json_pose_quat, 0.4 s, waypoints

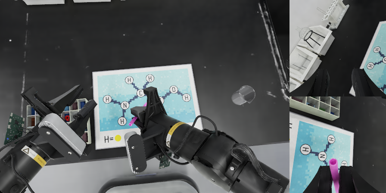R 306 40 151, 48 52 -71, 78 12 62, 6. L 337 146 219, 75 -56 -34, -63 -46 -63, 25. Camera 218 48 632, 27 -6 -96, -9 -100 4
{"right": {"position": [0.306, 0.040, 0.151], "rotation": [0.044, 0.541, 0.749, 0.381], "gripper": 0.006}, "left": {"position": [0.337, 0.146, 0.219], "rotation": [0.027, -0.632, 0.520, -0.574], "gripper": 0.025}}

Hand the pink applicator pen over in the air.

{"right": {"position": [0.307, 0.039, 0.149], "rotation": [0.047, 0.545, 0.746, 0.379], "gripper": 0.000}, "left": {"position": [0.264, 0.073, 0.202], "rotation": [-0.090, -0.516, 0.650, -0.551], "gripper": 0.026}}
